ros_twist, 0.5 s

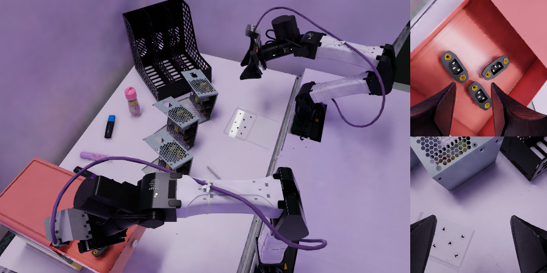R 266 -277 188, 87 28 -40, 24 -96 -13, 82. L 400 444 262, 68 27 -68, 60 -73 32, 38. Camera 84 595 942, 21 -57 -80, -94 -35 0

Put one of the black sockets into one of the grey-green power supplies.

right_twist: {linear: {x: 0.000, y: 0.000, z: 0.000}, angular: {x: 0.00, y: 0.00, z: 0.00}}
right_gripper: {position: 0.082}
left_twist: {linear: {x: 0.005, y: 0.015, z: -0.031}, angular: {x: 0.20, y: 0.44, z: 0.67}}
left_gripper: {position: 0.038}
